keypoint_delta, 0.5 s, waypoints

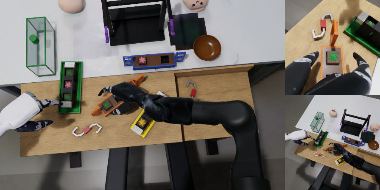R -125 951 191, -64 69 -33, -58 -16 80, 67, tips -3 83 171, -6 166 185, -15 93 120, -33 96 122, -55 97 120. L -255 786 131, 59 81 -3, 54 -37 76, 52, tips -1 102 160, -1 177 166, 8 104 106, 27 105 107, 46 109 109. Camera 1014, 0 97 23, 100 0 0

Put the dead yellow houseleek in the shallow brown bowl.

R544438488526517500506512499t500500500i500500500m500500500 L500500500502498504497502497t500500500i500499500
